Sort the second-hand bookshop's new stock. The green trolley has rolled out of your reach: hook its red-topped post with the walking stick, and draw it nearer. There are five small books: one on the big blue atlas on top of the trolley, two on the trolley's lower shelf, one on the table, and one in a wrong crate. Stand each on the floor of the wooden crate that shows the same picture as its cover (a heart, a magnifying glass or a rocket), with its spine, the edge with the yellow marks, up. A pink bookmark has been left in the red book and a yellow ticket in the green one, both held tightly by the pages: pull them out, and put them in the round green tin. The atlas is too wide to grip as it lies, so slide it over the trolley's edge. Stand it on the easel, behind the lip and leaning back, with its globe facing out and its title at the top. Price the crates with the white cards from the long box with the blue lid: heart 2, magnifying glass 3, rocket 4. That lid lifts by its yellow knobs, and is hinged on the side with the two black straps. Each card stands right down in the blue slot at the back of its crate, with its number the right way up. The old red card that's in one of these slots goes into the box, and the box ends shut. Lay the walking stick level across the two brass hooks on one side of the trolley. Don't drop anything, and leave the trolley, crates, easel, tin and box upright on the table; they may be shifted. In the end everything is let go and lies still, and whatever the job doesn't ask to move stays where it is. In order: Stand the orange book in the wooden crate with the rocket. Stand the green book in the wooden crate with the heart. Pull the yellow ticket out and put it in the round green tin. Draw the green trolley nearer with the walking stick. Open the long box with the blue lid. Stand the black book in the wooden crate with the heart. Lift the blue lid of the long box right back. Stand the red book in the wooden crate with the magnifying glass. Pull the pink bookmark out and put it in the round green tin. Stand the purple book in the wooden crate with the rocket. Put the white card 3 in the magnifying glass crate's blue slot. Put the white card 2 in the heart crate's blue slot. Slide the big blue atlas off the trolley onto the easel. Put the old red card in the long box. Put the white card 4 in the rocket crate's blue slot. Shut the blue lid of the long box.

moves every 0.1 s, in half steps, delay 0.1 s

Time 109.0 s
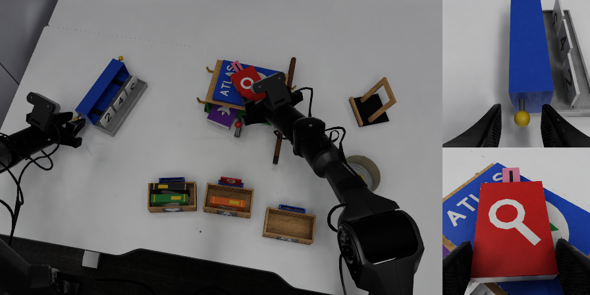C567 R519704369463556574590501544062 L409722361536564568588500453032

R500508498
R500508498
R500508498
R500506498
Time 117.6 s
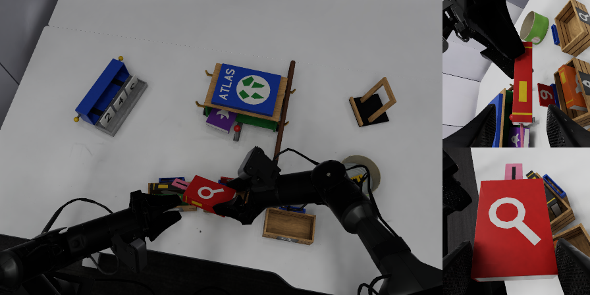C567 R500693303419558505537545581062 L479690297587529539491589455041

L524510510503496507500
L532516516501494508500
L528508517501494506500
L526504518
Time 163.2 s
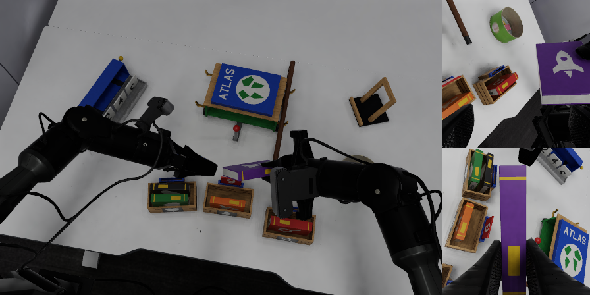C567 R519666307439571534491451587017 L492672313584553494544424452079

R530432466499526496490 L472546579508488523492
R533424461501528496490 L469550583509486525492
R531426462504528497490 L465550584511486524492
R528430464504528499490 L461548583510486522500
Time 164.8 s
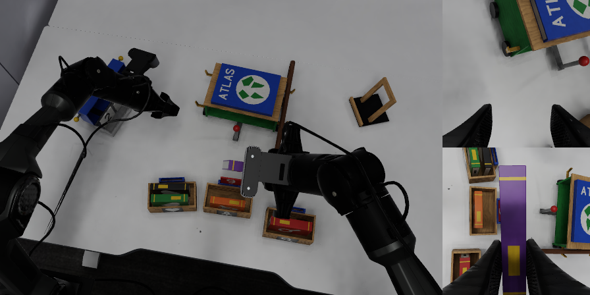C567 R516666308462587532513470595017 L468699358551584519578463449047

R477574527484502491490 L438536569510488521494
R478576524484502491490 L437536567510488521500
R482578522486502490490 L435536565510490521494
R481578518486504490490 L433536566510490521500
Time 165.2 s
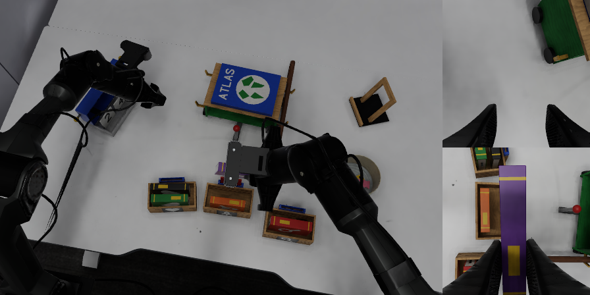C567 R512679312467592522512481597017 L460706367541588524583475450039

R484580513486504488490 L431534564510490521494
R485582509484504489490 L430534562510490521500
R491554508490502492490 L449522544509492515500
R493548505493502493490 L452518539508494513500
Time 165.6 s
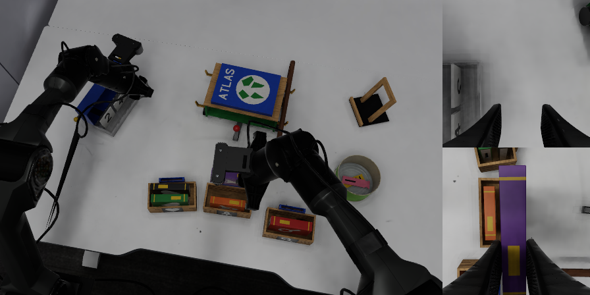C567 R509693313472595512512491599017 L450712376531591529586486452032

R495544505493502493490 L454516539507494513500
R495546505493502493490 L454518539507494513500
R497534505495500495490 L463514529506494509500
R497526505497500494490 L468512524505494507492
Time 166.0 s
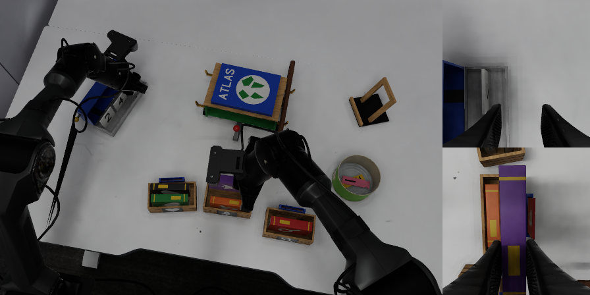C567 R508701313475597506513497599017 L445715381525592531587493452032

R497522505 L472508524505494507492
R498520502499500496490 L472508524505494507500
R500520502499502496490 L473506521505494505500
R502520502497502494490 L473506519505494505500
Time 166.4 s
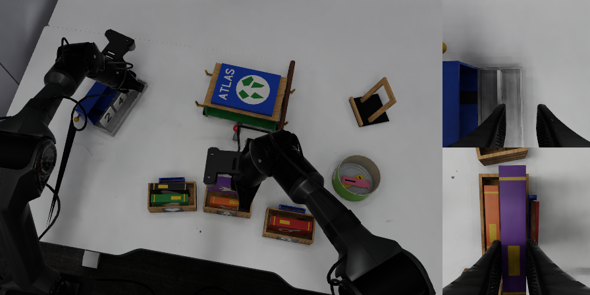C567 R507704313476597504513499599017 L442716383521592532588496453024

R500520500 L475506519505494505500
R500520500497500494490 L475506521505494505500
R500514500 L477504519505496503500
R502508502 L483502516505496503500
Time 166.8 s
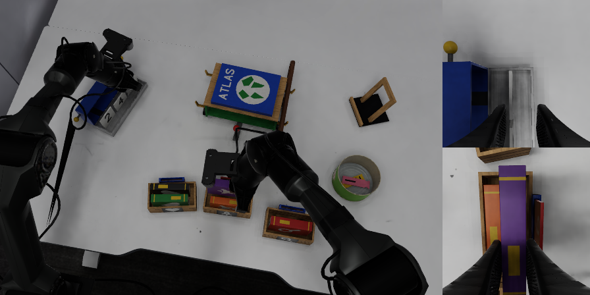C567 R507708313478598502513501599017 L440718385519592533588498453024

R502502502 L486500511504496501500
R503500504 L488498510
R502500502 L490498510
R504500501 L489500508
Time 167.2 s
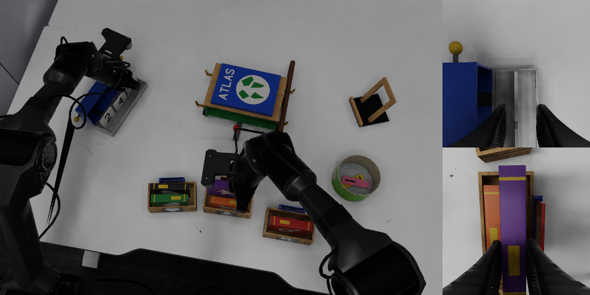C567 R506708313479598501513502599017 L439718386519592533589499454024

L491500508
L495500505
hold
hold
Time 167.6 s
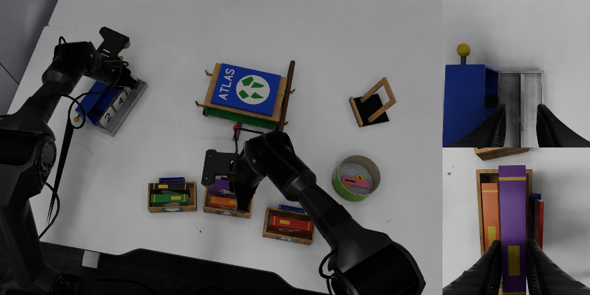C567 R507708313479598502513501599017 L438718387518592535589500455024

hold
hold
R500504500 L500504500
R500510502500500498490 L500506502
R502524502 L503516504
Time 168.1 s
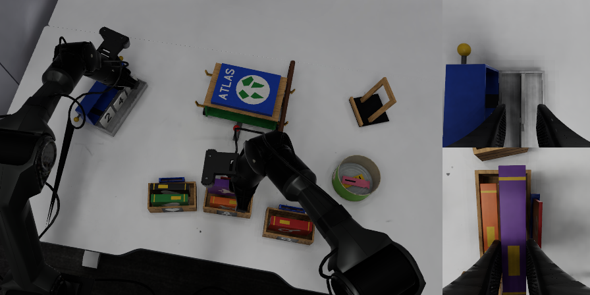C567 R507708314479598502513500599017 L438718387518592535589500455024

R502540500 L503522506
R504552497 L506530509
R502556498 L508532513
R502548498 L510528512
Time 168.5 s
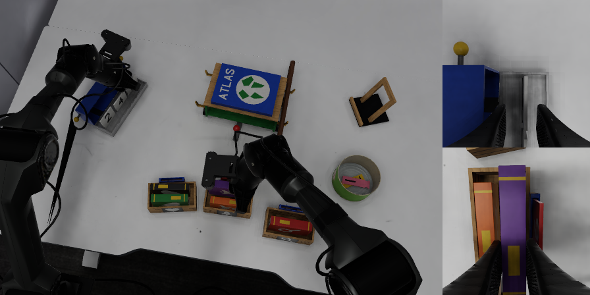C567 R507713314480598503514500599017 L438722388517592535590500455024

R502540498 L510522510
R502530498 L507512507
R500526498 L507506503
R499520496 L506504501
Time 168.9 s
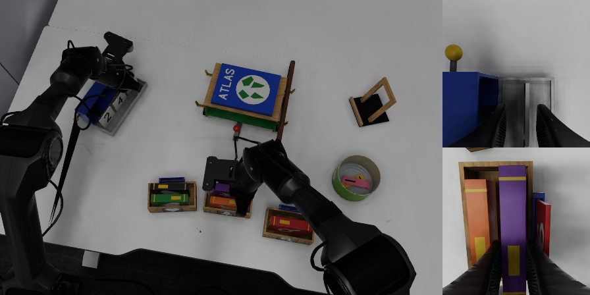C567 R507719314481598503514499599017 L438725389517592535590500456024

R501516496 L504502501
R501512496 L504502501
R499510496 L504502499
R499510496 L504502499500500500476
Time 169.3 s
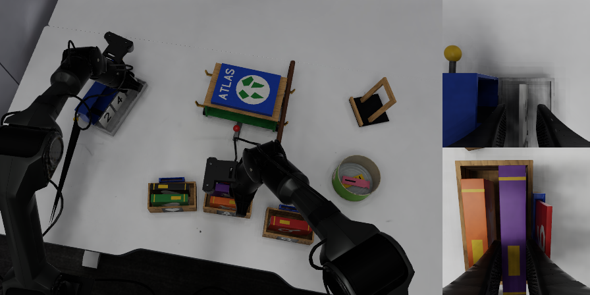C567 R507720314481598504513499599017 L438725389517592535590500455024

R499510496 L504502499500500500476
R501506496 L504502497498500500491
R500504498
R500504498
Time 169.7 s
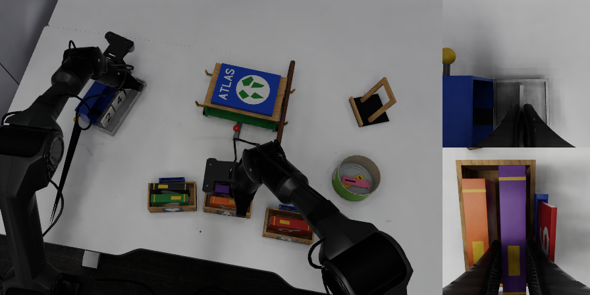C567 R507721314481598503513500599017 L438725390517592535590500455002

R502502498
R502502498498500498514
R502502498500500498505
hold
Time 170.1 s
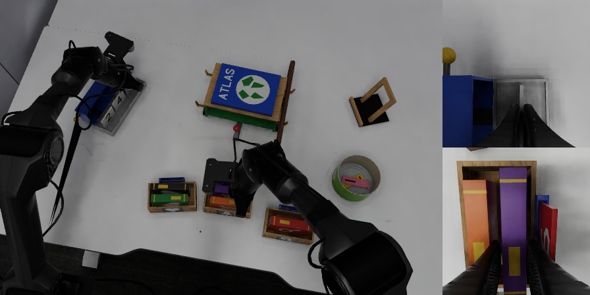C567 R507721314480598503513500599022 L438725390517592535590500456002

hold
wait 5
L500494498
L500490498
L500480498
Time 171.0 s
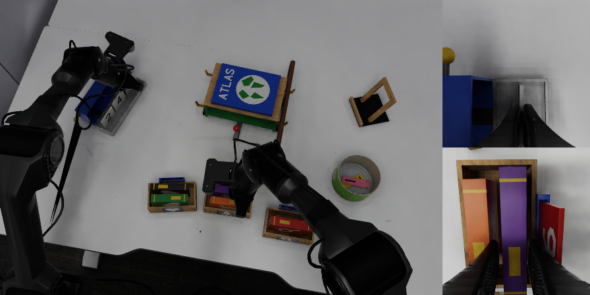C567 R507721314481598502513500599022 L439725390517592535590500456002

L500472498
L500470498
L500470500
L500466500
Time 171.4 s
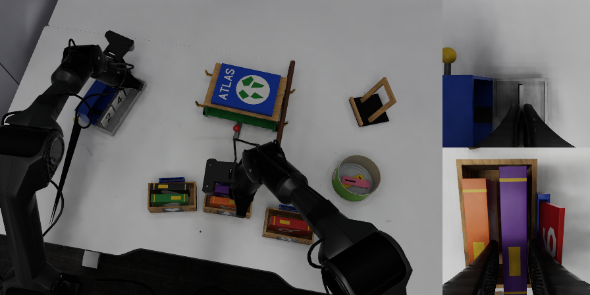C567 R507721314481598502513500599022 L439724389517592534590500456002

L500462500
L500460500
L500460502
L500468502
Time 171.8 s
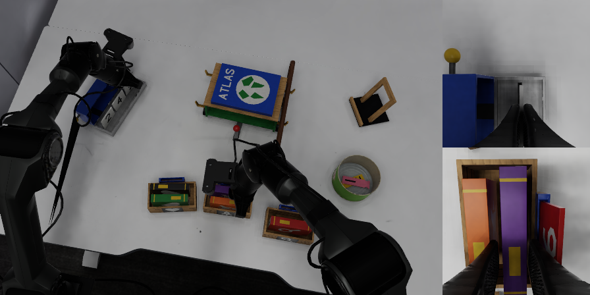C567 R507721314481598502513500599022 L438722389517593533590499456002

L501472506
L499474506506500499499
L499476506
L499476506
L501476508506500499499
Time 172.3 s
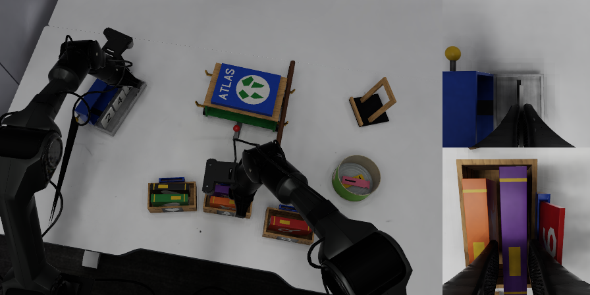C567 R507721314481598502513500599022 L438721388517593532590499455002

L501480506
L501488504
L498494502
hold
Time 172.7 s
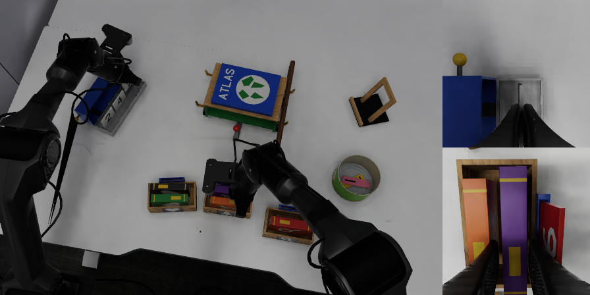C567 R507721314481598502513500599022 L439718389517592534590500455002

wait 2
R500482500
R502464498
R502450498
R498442502
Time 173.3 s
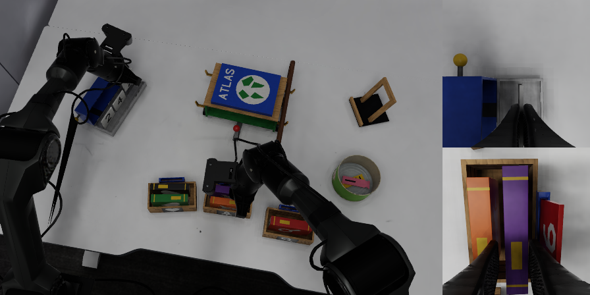C567 R507718313481598502513500599022 L439718389517592534590500455002

R495456507504500501500
R494472509507502503500
R488480512520504510500
R485480517532506516500 L502500500
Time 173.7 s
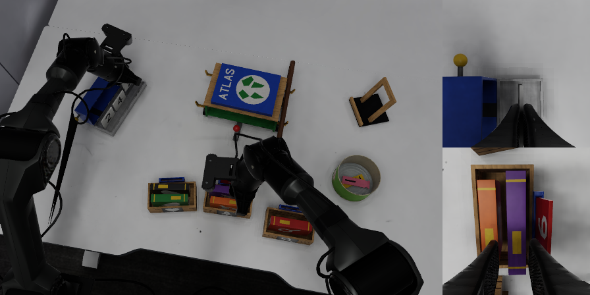C567 R507712313480598504514498599022 L439718389517592534590500455002

R481478520541508521500 L526496485497496493499
R481476520543510522500 L547490471491492485499
R485476517539510521500 L565486455488488478499
R487478515534508520500 L576488441483488475499
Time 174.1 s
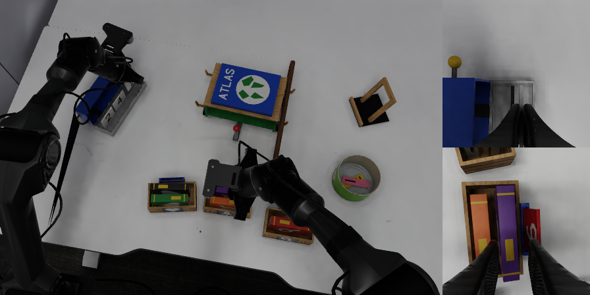C567 R505710314473594521518483597022 L441717389519592535590498457002

R490480514532506518500 L576490437481488475499
R492480512530506517500 L573490435479486475499
R492478510530506517500 L571488434479486475499
R493476507528506517500 L569488434479486475499
